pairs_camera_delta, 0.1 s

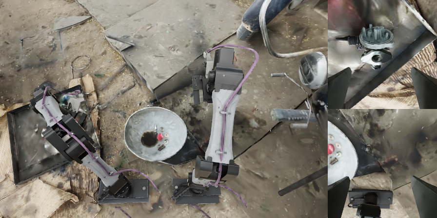R 172 -31 760, 0 5 100, 100 -6 0, 87. L -434 102 945, 14 39 91, 92 30 -27, 86. Camera 954, -2 -48 -88

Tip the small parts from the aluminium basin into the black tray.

R: position x=+0 y=+0 z=+0 | L: position x=+17 y=-34 z=-51 rotation rx=+0.6 ry=-2.2 rz=-4.6 grip=+1
